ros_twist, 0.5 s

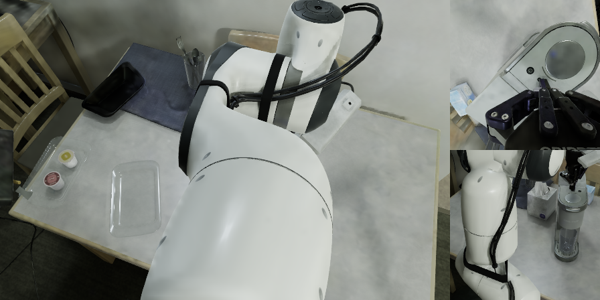R 556 -11 324, 0 -1 -100, -90 43 -1, 0. Camera 157 -8 946, 49 15 -86, 29 -96 0

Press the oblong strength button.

twist: {linear: {x: 0.000, y: 0.000, z: -0.010}, angular: {x: 0.00, y: 0.00, z: 0.00}}
gripper: {position: 0.000}
